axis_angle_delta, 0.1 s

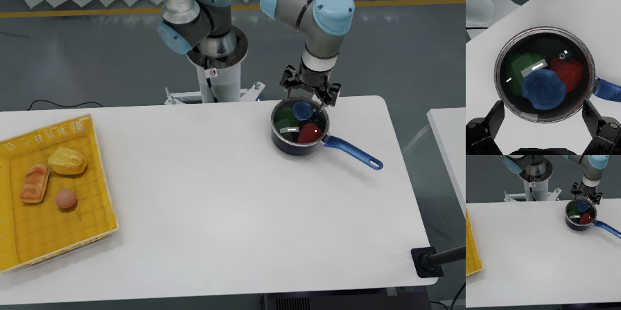R 236 418 170, 0 0 -100, 0 100 0, 88. Camera 781 494 895, -39 -22 -90, -46 89 -1

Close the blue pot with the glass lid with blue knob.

position: 0.0 0.0 3.5; gripper: 8.9
